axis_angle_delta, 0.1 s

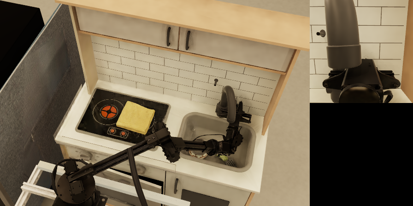R 454 -338 70, 98 6 18, 6 -100 1, 11. Camera -333 -337 1066, 56 20 -80, 34 -94 0

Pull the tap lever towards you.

position: 0.0 -0.1 0.1; rotation: 0.40 -0.79 -0.47 0.1; gripper: 0.1
